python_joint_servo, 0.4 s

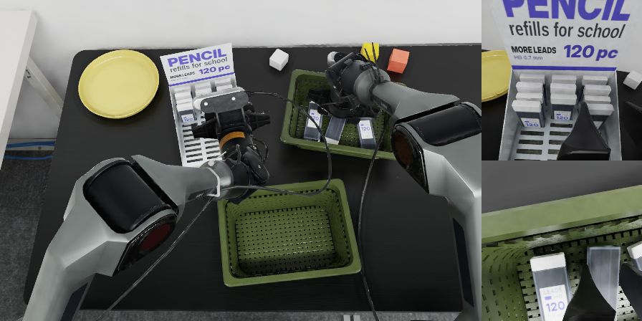R joints 18 141 -97 -17 40 53, 480 -193 17, 23 -11 -97, -39 -92 1, 35. L joints -47 133 -72 -77 -52 32, 458 44 117, 90 13 -42, 15 -99 3, 38. Camera -3 0 847, 42 2 -91, -2 -100 -4
right.servo_j([0.321, 2.464, -1.685, -0.299, 0.700, 0.924])
right.gripper.move(0.035)
left.servo_j([-0.814, 2.313, -1.260, -1.341, -0.902, 0.564])
left.gripper.move(0.038)

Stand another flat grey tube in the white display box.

right.gripper.move(0.022)
left.servo_j([-0.857, 2.104, -0.977, -1.105, -0.968, 0.537])
left.gripper.move(0.037)
